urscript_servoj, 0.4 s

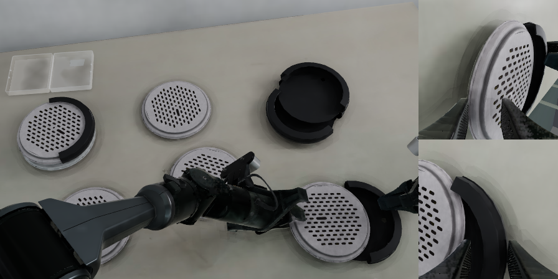R joints -50 109 -47 33 58 -87, 220 -400 33, 18 55 -82, 27 -83 -49, 33. L joints -50 132 -82 -91 30 26, 215 -208 43, -5 -76 -64, -5 -64 77, 30. Camera 7 -28 709, 50 -8 -86, -16 -99 0
servoj([-0.8656, 1.9071, -0.8211, 0.5785, 1.0123, -1.5235]) # right
rq_move(170) # right
servoj([-0.8796, 2.3049, -1.4232, -1.5820, 0.5200, 0.4481]) # left
rq_move(179) # left

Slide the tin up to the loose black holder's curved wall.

servoj([-0.8649, 1.9037, -0.8154, 0.5785, 1.0122, -1.5236]) # right
rq_move(169) # right
servoj([-0.8948, 2.3312, -1.4483, -1.5856, 0.5071, 0.4429]) # left
rq_move(172) # left
